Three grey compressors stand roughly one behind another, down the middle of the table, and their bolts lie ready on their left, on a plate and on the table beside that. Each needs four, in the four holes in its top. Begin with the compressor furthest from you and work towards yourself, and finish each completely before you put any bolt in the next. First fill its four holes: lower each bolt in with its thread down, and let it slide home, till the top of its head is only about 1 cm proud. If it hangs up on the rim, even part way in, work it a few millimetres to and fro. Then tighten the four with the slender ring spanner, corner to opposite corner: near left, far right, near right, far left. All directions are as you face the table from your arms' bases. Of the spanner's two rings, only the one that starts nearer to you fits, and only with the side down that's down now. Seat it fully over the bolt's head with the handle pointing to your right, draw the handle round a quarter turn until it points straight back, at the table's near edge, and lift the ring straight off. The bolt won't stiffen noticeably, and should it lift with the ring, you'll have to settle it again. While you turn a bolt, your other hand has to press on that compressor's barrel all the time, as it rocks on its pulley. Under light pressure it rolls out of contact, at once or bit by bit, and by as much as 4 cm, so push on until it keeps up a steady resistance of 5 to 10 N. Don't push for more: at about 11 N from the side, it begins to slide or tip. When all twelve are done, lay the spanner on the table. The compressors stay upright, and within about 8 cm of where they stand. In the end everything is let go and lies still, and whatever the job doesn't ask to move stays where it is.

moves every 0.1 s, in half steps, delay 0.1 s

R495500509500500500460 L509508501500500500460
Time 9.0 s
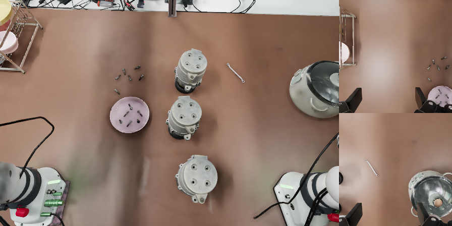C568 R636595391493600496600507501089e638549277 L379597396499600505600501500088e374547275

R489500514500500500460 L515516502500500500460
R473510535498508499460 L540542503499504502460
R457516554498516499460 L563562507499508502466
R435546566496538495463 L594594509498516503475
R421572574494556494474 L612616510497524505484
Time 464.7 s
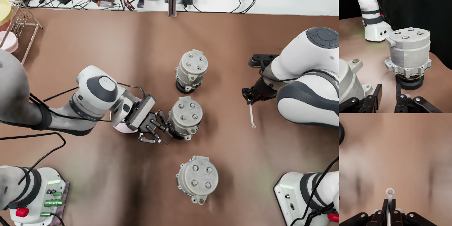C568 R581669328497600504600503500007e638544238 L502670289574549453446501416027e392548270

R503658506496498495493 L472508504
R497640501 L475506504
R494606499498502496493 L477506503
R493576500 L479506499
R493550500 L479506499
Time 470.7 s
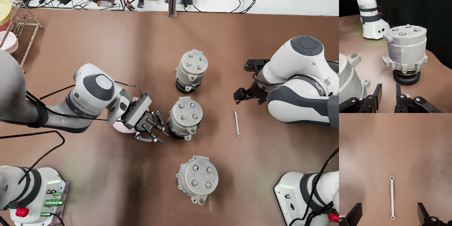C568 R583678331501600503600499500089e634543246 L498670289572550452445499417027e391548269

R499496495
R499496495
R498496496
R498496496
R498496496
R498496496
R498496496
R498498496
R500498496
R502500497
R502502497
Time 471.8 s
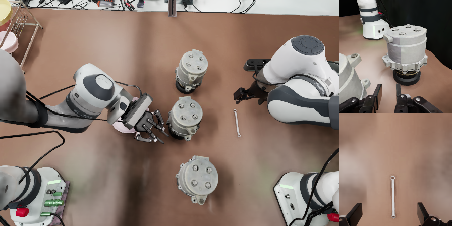C568 R582677330500600503600500500089e634543245 L498670289572550452445499417027e391548269

R502502497
R502502497
R504502498
R504502498
R504502498
R504502498
R504502498
R504502498
R504502498
R504502498
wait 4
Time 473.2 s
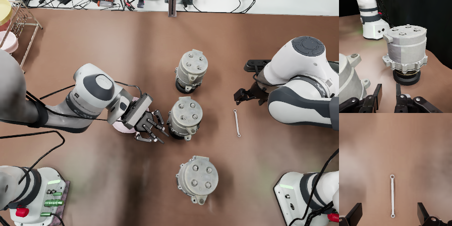C568 R583677330500600503600500501089e634543245 L498670289572550452445499417027e391548269

hold
hold
hold
hold
hold
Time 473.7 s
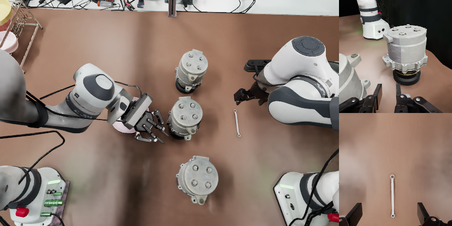C568 R583677330500600503600500501089e634543245 L498670289572550452445499417027e391548269

hold
hold
hold
hold
hold
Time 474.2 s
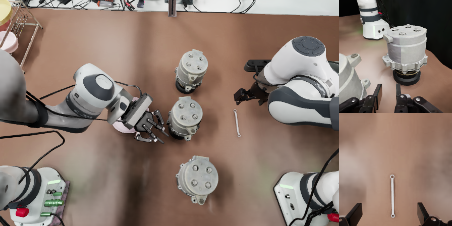C568 R583677330500600503600500501089e634543245 L498670289572550452445499417027e391548269

done
